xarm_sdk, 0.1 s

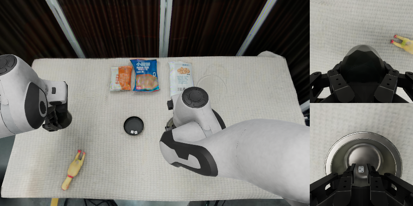R 472 -51 35, 0 0 -100, 32 -95 0, 22. L 449 395 138, -1 0 -100, -97 -26 1, 67. Camera 216 33 883, 40 3 -92, 11 -99 1
right.set_servo_cartesian([472.1, -50.5, 35.0, 179.8, 0.1, 18.6])
right.set_gripper_position(219)
left.set_servo_cartesian([448.9, 395.4, 137.6, 179.6, 0.0, -74.9])
left.set_gripper_position(675)

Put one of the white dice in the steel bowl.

right.set_servo_cartesian([472.1, -50.4, 54.0, 180.0, 0.0, 18.7])
right.set_gripper_position(224)
left.set_servo_cartesian([448.8, 395.4, 137.5, 179.6, 0.0, -74.9])
left.set_gripper_position(530)
